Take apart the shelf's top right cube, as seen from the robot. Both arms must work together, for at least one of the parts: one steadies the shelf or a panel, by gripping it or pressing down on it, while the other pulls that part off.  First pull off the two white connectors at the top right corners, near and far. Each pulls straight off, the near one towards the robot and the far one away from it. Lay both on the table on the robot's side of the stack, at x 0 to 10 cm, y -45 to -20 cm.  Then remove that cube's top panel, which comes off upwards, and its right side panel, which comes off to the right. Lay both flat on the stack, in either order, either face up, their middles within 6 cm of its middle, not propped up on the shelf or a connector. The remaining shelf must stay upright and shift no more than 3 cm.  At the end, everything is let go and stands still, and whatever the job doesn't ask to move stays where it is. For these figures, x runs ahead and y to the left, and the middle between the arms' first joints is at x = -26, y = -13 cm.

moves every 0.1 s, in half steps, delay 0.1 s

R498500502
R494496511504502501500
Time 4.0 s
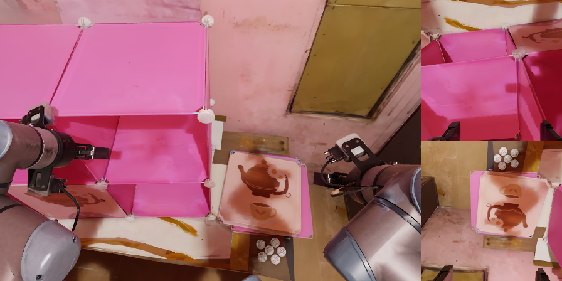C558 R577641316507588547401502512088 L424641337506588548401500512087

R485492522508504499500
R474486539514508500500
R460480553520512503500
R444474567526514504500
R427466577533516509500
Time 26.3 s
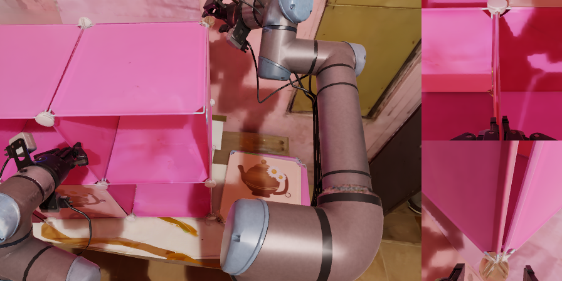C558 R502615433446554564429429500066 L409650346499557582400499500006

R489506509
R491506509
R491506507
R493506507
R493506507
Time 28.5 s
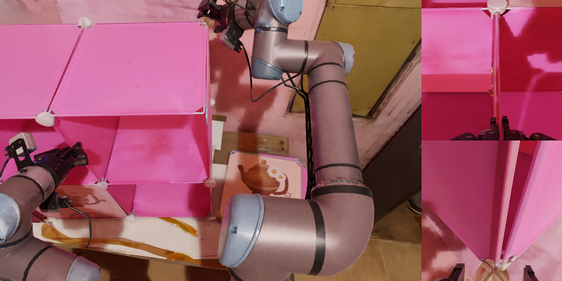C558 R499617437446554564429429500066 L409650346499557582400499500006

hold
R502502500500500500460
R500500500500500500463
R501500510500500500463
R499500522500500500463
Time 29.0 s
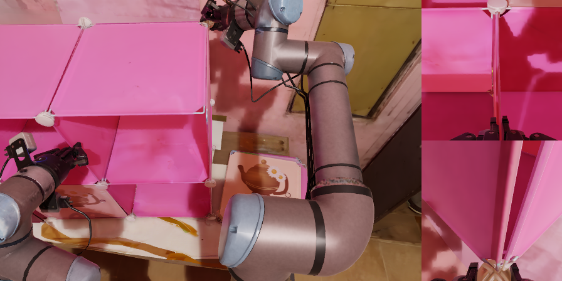C558 R499618437446554565429429500038 L409650346499557582400499500006

R500500532
R501500538
R500500532
R516488530
R533476527
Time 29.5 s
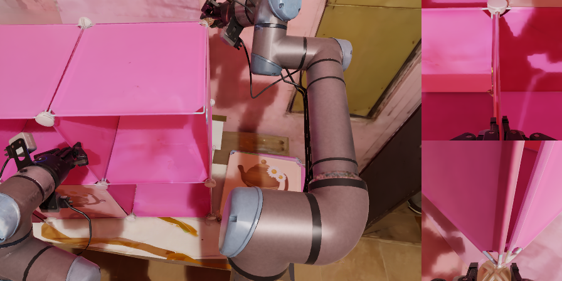C558 R499618441446554564429429500038 L409650346499557582400499500006

R549462523
R564454517
R553462511
R540472505
R524484503
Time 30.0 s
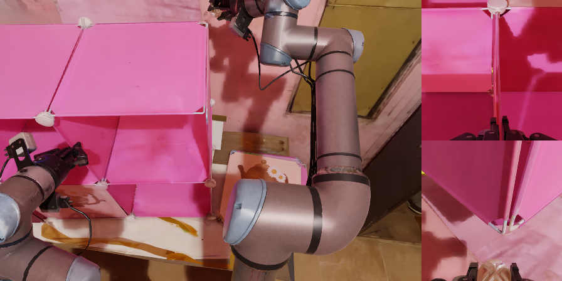C558 R505613444446554564429429500038 L409650346499557582400499500006

R512490502
R506494501
R504496501
hold
hold
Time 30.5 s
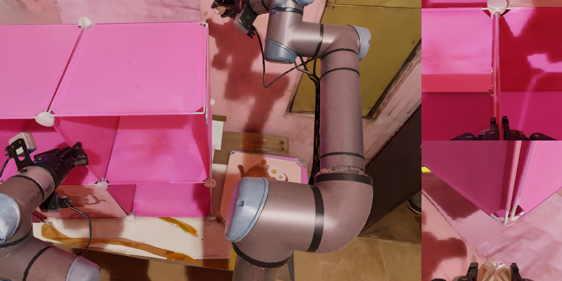C558 R508612444446554564429429500038 L409650346499557582400499500006

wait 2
R502510500498500500490
R510532503494502499490
R521568507488506500490
R539616509482510502490
R555666510473512502490
R570712502467516504490
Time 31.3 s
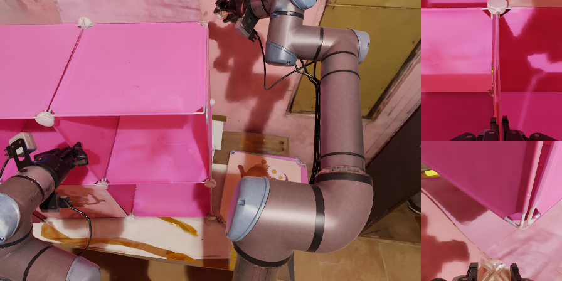C558 R510618445447557563430429504038 L409650346499557582400499500006

R582758489459520504490
R566710487467516504490
R573738470463518505490
R578768448457520506490
R563718452465518505490
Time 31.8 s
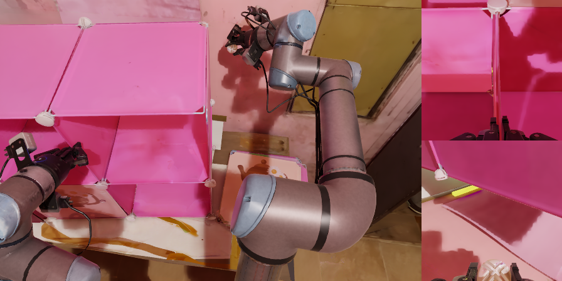C558 R521651444451566556432430523038 L409650346499557582400499500006

R569756427459520504490
R549690438469516504490
R555732407461518505490
R560772369453522506490
R548724385461518505490
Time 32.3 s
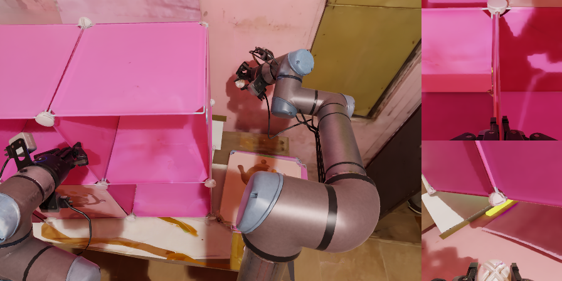C558 R530686435454575547437435543038 L409650346499557582400499500006

R547756347453520506490
R533688379465516503490
R530718339457518504490
R522662372467514504490
R518694325459518504490
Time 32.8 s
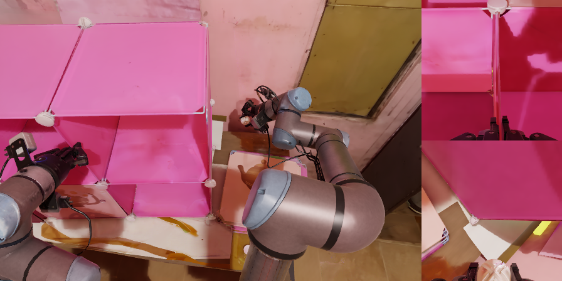C558 R537721415456583534444445562038 L409650346499557582400499500006

R513646360469514504490
R508676311461518505490
R498692266453520506490
R495654301461516505490
R486660264455518506490
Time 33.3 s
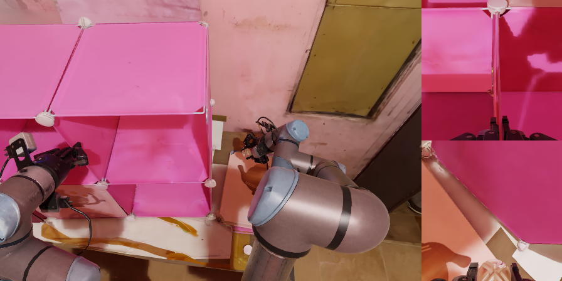C558 R539747389456588521451458576038 L409650346499557582400499500006

R486612322467512506490
R477616287461514507490
R464614259457516506490
R469588300465514505490
R460584278463514505490
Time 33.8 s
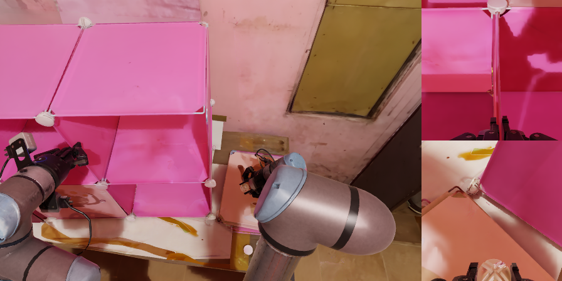C558 R537767357454589506459473587038 L409650346499557582400499500006

R453570271461514505490
R444562262461514507490
R441548266461514507490
R442534288465512505490
R451522326471510504490
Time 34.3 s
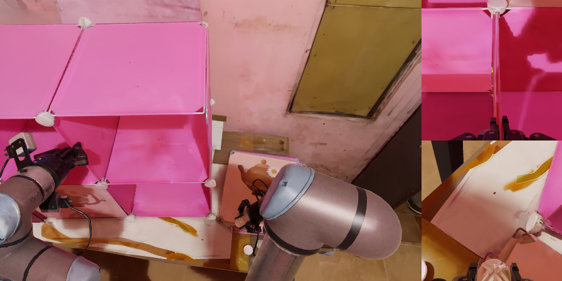C558 R530778323452587491466490593038 L409650346499557582400499500006

R463512372479506503490
R475506418488504502490
R484502453492502501490
R491502475
R496500487
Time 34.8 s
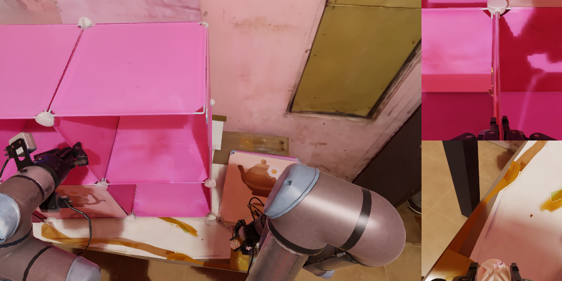C558 R524780305450585484469499595038 L409650346499557582400499500006

R499500494
R499500496
hold
hold
hold
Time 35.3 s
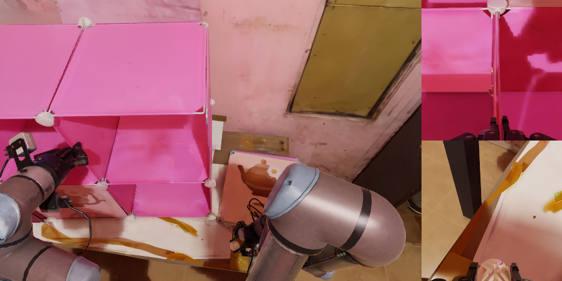C558 R524780304450585483469500595038 L409650346499557582400499500006

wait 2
R501524504
R501568504
R500592500
R500580500
R500558498
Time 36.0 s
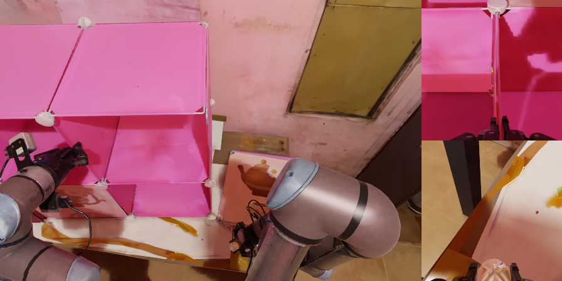C558 R524786304450585483469500595038 L409650346499557582400499500006

R500534498
R500518500
R500510500
R500504500
R500502500
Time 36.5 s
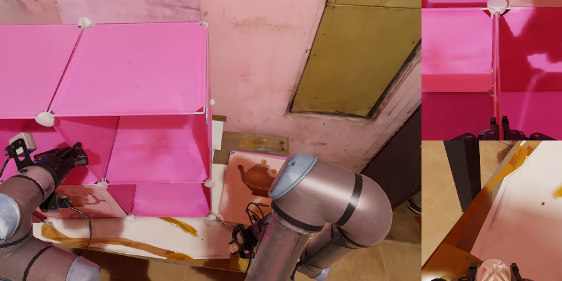C558 R524791304450585483469500595038 L409650346499557582400499500006

hold
hold
hold
R500498500500500500514
R500500500500500500513
R500500500500500500513
